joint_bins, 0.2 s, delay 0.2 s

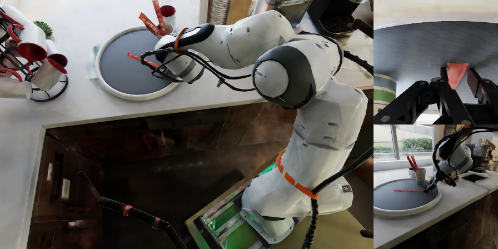R joints -29 32 35 -114 52 176 -86, 722 19 40, 56 32 -77, -49 87 0, 31. Camera 115 271 817, 35 -22 -91, -55 -84 -1

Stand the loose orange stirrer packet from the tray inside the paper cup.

128 128 128 128 128 128 128 35
